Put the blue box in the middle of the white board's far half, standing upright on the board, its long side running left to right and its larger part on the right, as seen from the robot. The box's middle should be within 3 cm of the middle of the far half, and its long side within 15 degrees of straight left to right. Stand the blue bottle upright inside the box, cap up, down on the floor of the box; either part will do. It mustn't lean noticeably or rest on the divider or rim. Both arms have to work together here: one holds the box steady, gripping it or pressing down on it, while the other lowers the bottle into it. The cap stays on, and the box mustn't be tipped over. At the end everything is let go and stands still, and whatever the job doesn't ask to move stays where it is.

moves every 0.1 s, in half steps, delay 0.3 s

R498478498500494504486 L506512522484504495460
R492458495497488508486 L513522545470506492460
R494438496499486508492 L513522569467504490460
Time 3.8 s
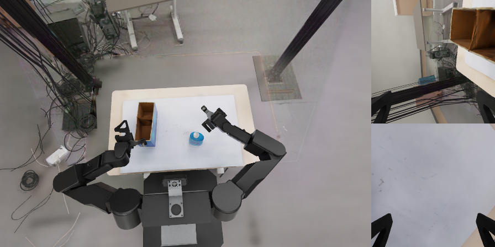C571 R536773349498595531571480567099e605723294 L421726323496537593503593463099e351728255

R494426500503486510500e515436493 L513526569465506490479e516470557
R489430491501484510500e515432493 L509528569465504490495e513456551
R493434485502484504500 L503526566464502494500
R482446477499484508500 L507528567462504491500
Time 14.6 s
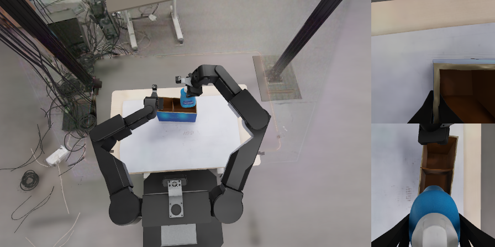C571 R496717367458591496493501600051e565673315 L450766372501594535600500499003e393713309

R497476514506502504490 L504506500
R495478514506502504490 L500512500
R495484514 L502516498
R495486510 L500512500
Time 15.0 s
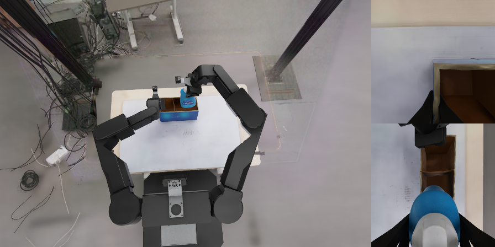C571 R496721369458591495493503600051e562673316 L451768371498594534600500507003e396713311

R496486506e490488497 L502508500
R498486504e492486495 L500506498
R500486504 L502504498
R500476504 L502504498
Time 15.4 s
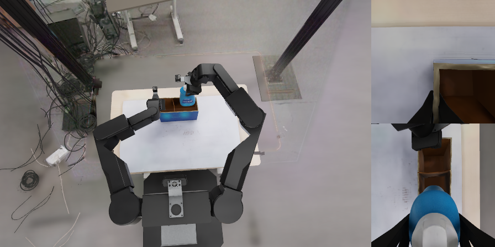C571 R495720371457590496494502600051e561673316 L451769371497594534600500507003e396714311

R498472504 L502504498
R498476502 L502504498
R498486502 L502504498
R500494500 L502504498
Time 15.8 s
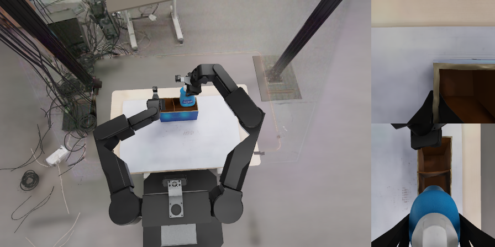C571 R495721371458591496494502600051e560673316 L451769371497594534600500507003e396714311

L502504498
L502504498
L502504498
L500504498
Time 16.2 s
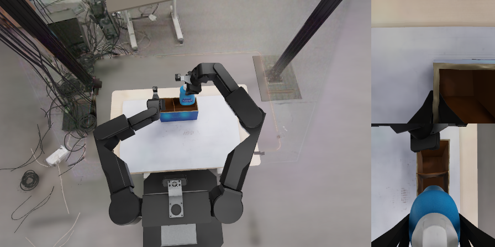C571 R495719371457590497494500600051e560672316 L451769371497594535600500508003e396714311

L500504498
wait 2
R500532498
R500562498
R504580494
R505594488494498498490
R505594490
R505586490
R503588490
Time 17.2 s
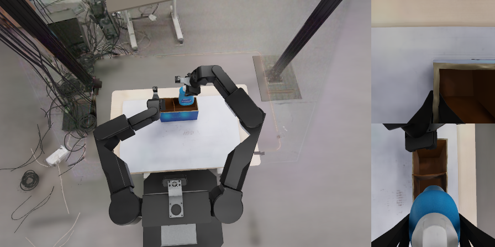C571 R494726372456590500495498600051e561675317 L451770371497594535600500508003e396714311

R503590490
R505590490
R505586490
R505576492
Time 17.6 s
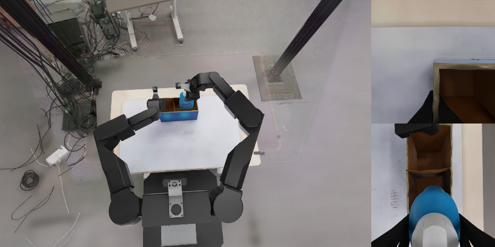C571 R494740372456590500494498600051e563682319 L451770371497594535600500508003e396714311

R505566490e508550507
R503556490e508544507
R503538492
R505536492
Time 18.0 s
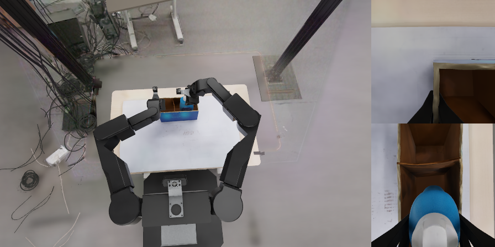C571 R494754372457590499494499600051e563690321 L451770371497594535600500508003e396714311

R504532494
R503534492
R505536492
R505536492
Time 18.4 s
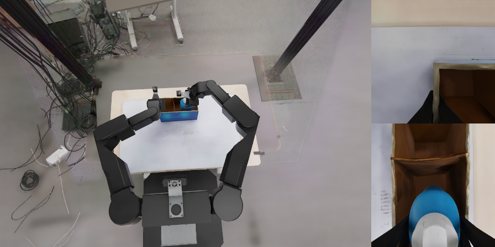C571 R494759372456590498494499600051e564694322 L451770371497594535600500508003e396714311

R504532494
R502532494
R502526494
R502522494
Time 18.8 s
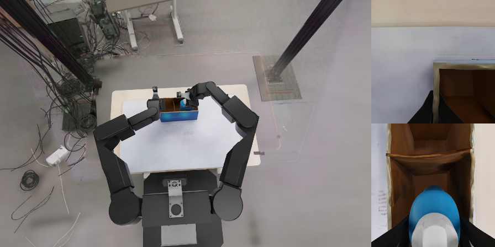C571 R494762372456590498494499600051e564696322 L451770371497594535600500508003e396714311

R500518494
R500516494
R502516494
R502516494
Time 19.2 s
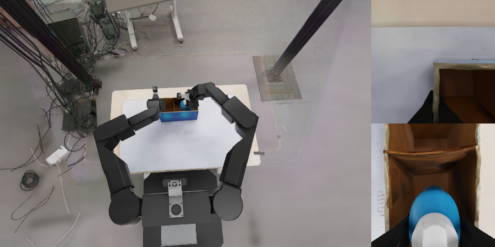C571 R494764371456590498494499600051e564698322 L451770371497594535600500508003e396714311

R500514494
R500508496
hold
hold
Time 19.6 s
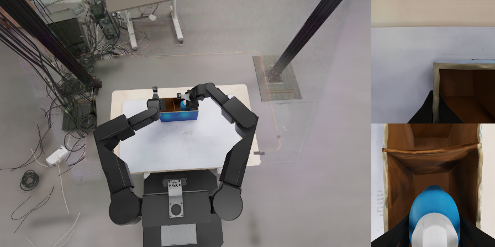C571 R495765371457590498494499600051e564698322 L451770371497594535600500508003e396714311

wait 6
R502502500500500500514 L500500500498500500525
R502502500500500500513 L500500500498500500525
R502502500498500500512 L498498502500500500519
L494488506
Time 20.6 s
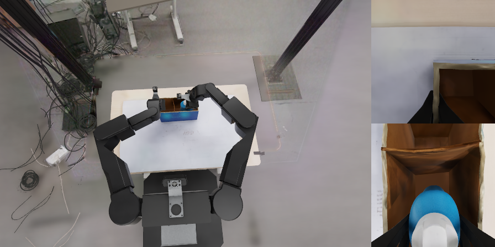C571 R495766371457590498494499600051e564699322 L451770371497594535600500508005e396715311

R498502498 L494488506
L496488506
L498490504
R500462500 L498456504
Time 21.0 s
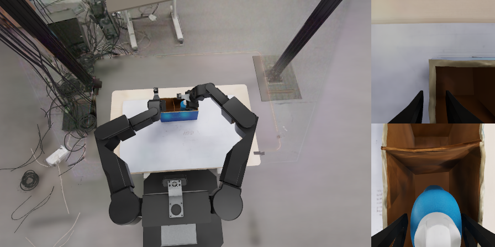C571 R495766371457590498493499600062e564699322 L452771370498594533600500507026e396715311

R500422500 L498420500
R510390501 L492390497
R520374499508498499500 L485388487
R547392485506498498500 L466410466
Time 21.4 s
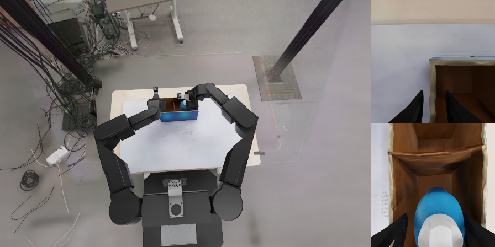C571 R494763370456590495494503600062e564697322 L452767370497595532600500507026e396712311

R562416470 L453422453
R546454477 L468458464e464448469
R517478489 L489486483e487470487
R495496492 L502502494
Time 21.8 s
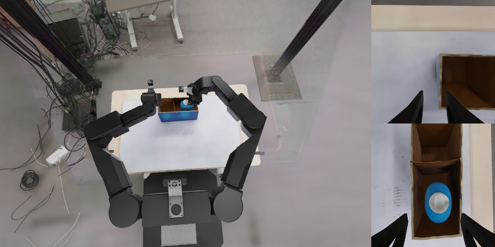C571 R499743369456590497495501600062e568686318 L447746367498594534600500508026e392698308

R491496489 L506504494
R491496491 L506504494
R493496491 L506504494
R492494495 L506504496
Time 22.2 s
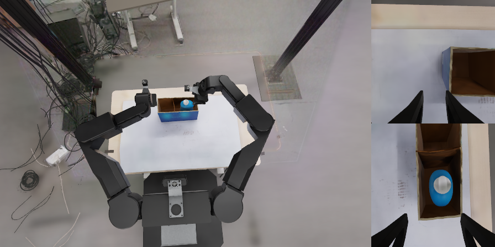C571 R505739368456590498496500600062e574683315 L443742365498594534600499509026e388692305

R496494498 L504504498
R498494500 L504504498
L502504498
hold
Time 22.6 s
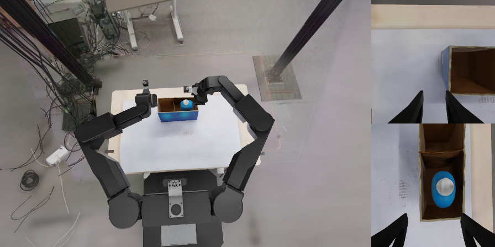C571 R504739367456590497494500600062e573683315 L444742364498594534600500508026e388692305

hold
hold
hold
hold
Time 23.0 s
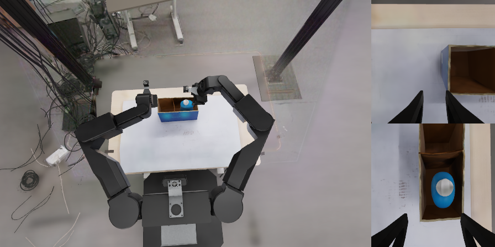C571 R504739367456590497494500600062e573683315 L444742364498594534600500507026e388692305

hold
hold
hold
hold
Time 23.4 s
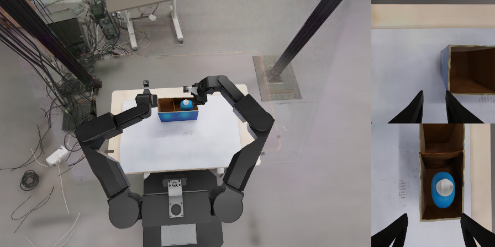C571 R504738367456590497494500600062e573682315 L444742364498594534600500507026e388692305

hold
hold
hold
hold
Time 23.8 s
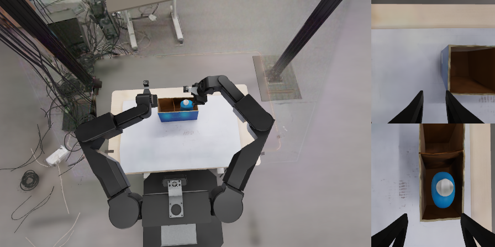C571 R504738367456590497494500600062e573682315 L444742364498594534600500507026e388692305

hold
hold
hold
hold
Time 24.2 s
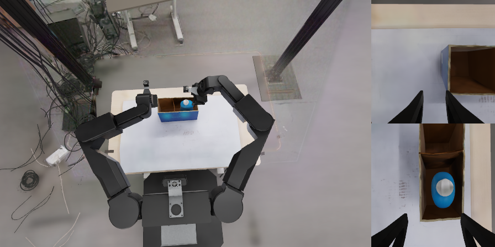C571 R504738367456590497494500600062e573682315 L444742364498594534600500507026e388692305

done
